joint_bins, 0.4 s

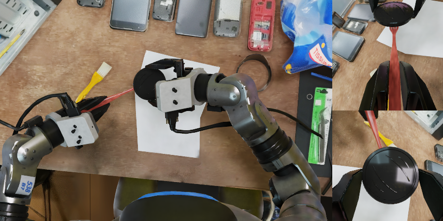R joints -28 -14 28 -8 -15 15 59, 238 61 80, 10 85 -52, 96 6 29, 61. L joints 19 54 9 -22 -9 -9 -44, 203 152 82, 49 -69 -54, -87 -31 -38, 11. Camera 168 3 878, 3 4 -100, 0 -100 -4

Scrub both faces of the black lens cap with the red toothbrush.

128 128 128 128 128 128 128 62 136 130 136 127 124 126 126 0
